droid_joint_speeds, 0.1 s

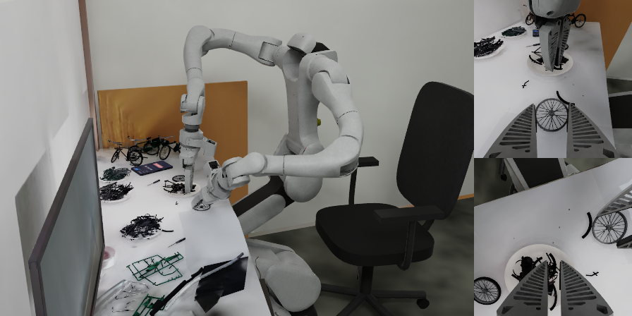R joints 23 -25 -131 -112 10 -16 54, 436 -66 30, 8 -4 -100, 45 89 0, 21. L joints 80 56 23 -111 -20 22 -57, 421 65 19, 12 -76 -64, -99 -15 0, 60. Camera 884 1682 809, -33 -88 -34, -94 35 0

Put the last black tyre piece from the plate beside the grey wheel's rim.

[0.01, -0.01, -0.01, 0.00, -0.04, 0.06, 0.00, 0.87, 0.00, 0.00, 0.00, 0.00, 0.00, 0.00, 0.00, 0.52]
